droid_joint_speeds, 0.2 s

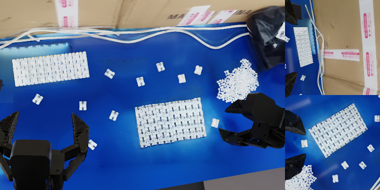R joints 24 -48 29 -133 1 60 23, 188 -181 63, 18 29 -94, 86 -51 0, 45. L joints 60 9 5 -143 4 26 -5, 258 228 188, 79 -11 -60, -16 -99 -2, 95. Camera 184 179 851, 11 -20 -97, -14 -97 19

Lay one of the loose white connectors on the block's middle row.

[-0.28, -0.04, 0.32, 0.11, 0.13, 0.07, 0.15, 0.52, 0.00, 0.00, 0.00, 0.00, 0.00, 0.00, 0.00, 0.00]
